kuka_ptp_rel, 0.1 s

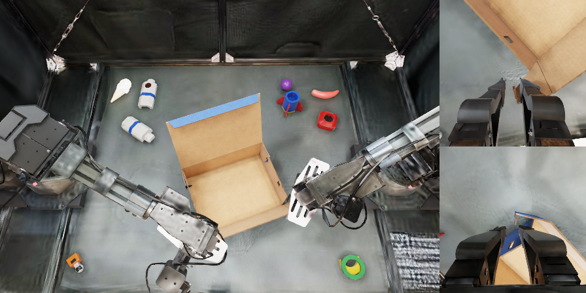R joints 24 0 33 -15 66 -123, -66 -194 88, 28 -6 -96, -86 42 -28, 15. L joints -25 31 -12 3 87 88, -169 74 83, 17 23 -96, -41 -87 -28, 15. Camera -295 -15 828, 43 2 -90, 1 -100 -2

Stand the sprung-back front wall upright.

R: PTP_REL {A1 0.03, A2 -0.39, A3 -0.69, A4 0.24, A5 0.83, A6 0.21}
R: GRIP(15.9)
L: PTP_REL {A1 0.02, A2 -0.37, A3 -0.62, A4 -0.10, A5 0.57, A6 -0.41}
L: GRIP(15.8)
